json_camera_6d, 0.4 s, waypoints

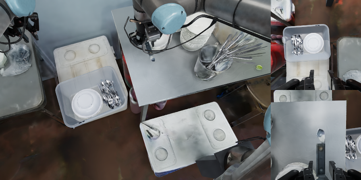R 52 -191 733, 10 35 93, -96 30 -1, 37. L -390 -197 648, 0 39 92, -95 30 -12, 30. Camera 756, 0 -39 -92
{"right": {"position": [0.052, -0.191, 0.733], "rotation": [0.278, 0.887, -0.369, -0.955, 0.296, -0.008], "gripper": 0.037}, "left": {"position": [-0.390, -0.197, 0.648], "rotation": [0.323, 0.873, -0.366, -0.946, 0.298, -0.125], "gripper": 0.030}}

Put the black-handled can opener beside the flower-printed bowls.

{"right": {"position": [-0.025, -0.233, 0.888], "rotation": [0.352, 0.862, -0.364, -0.928, 0.373, -0.014], "gripper": 0.000}, "left": {"position": [-0.390, -0.197, 0.648], "rotation": [0.325, 0.872, -0.367, -0.946, 0.299, -0.127], "gripper": 0.030}}
